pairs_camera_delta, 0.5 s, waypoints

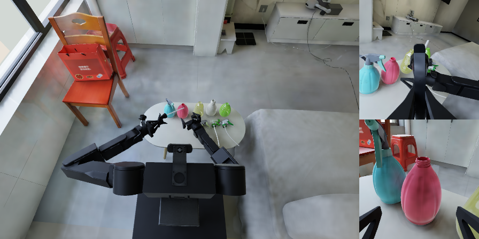R 58 -23 1364, -47 -69 55, 88 -42 23, 97. L -124 17 1121, 78 -46 43, 62 45 -63, 11. Camera 1261, -1 -50 -86

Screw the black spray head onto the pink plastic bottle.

R: position x=+2 y=+2 z=+3 rotation rx=-0.7 ry=-0.4 rz=+0.7 grip=+1 | L: position x=+4 y=+4 z=-5 rotation rx=-19.7 ry=+12.3 rz=-11.7 grip=-11
